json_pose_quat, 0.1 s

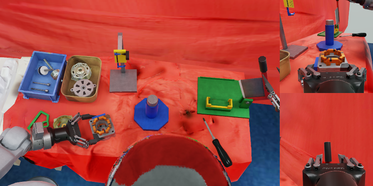R 504 -321 292, 84 53 13, 47 -82 32, 45. L 367 217 31, 42 -86 -30, -90 -43 0, 91. Camera -33 21 1107, 46 5 -89, 12 -99 0
{"right": {"position": [0.504, -0.321, 0.292], "rotation": [0.086, -0.594, -0.284, -0.748], "gripper": 0.045}, "left": {"position": [0.367, 0.217, 0.031], "rotation": [0.314, 0.682, -0.429, 0.502], "gripper": 0.091}}

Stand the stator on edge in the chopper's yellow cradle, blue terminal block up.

{"right": {"rotation": [0.086, -0.594, -0.283, -0.748]}, "left": {"position": [0.368, 0.215, 0.039], "rotation": [0.315, 0.682, -0.428, 0.503], "gripper": 0.050}}
